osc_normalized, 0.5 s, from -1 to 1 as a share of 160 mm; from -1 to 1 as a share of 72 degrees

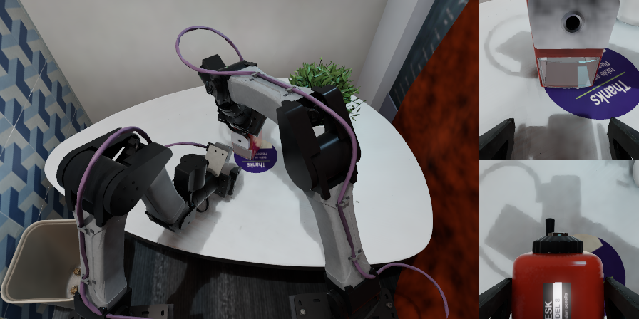R 457 -69 108, 40 -27 -87, -55 -83 0, 64. L 374 -4 36, 76 -51 -39, -56 -83 0, 67. Camera -107 -19 718, 59 -3 -81, -6 -100 -1

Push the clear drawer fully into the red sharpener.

[0.000, 0.000, 0.000, 0.000, 0.000, 0.000, -0.30, -0.008, -0.001, 0.004, 0.004, 0.004, -0.001, -0.48]
